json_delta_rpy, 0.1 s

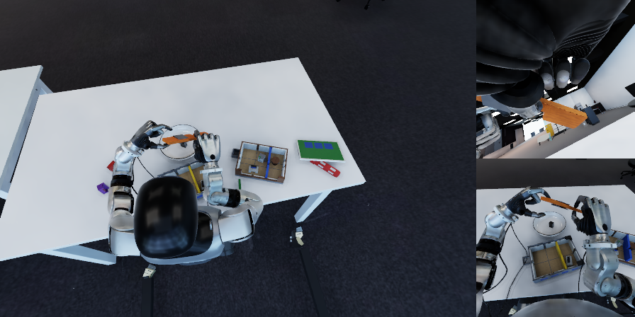R 310 -38 214, 78 47 -41, -57 26 -78, 7, tips -9 -86 129, -10 -106 128, 0 -81 80, 14 -82 76, 29 -85 72. L 333 53 208, -9 -94 -33, 58 -32 75, 45, tips -9 63 136, -12 122 133, 0 80 79, 14 84 74, 31 84 74. Camera -142 -125 831, 50 -6 -87, -14 -99 0

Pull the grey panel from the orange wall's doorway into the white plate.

{"right": {"grip": 0.00}, "left": {"position": {"x": -1.1, "y": -5.0, "z": 5.8}, "rotation": {"roll": -2.6, "pitch": -0.1, "yaw": -2.2}, "grip": 0.52}}
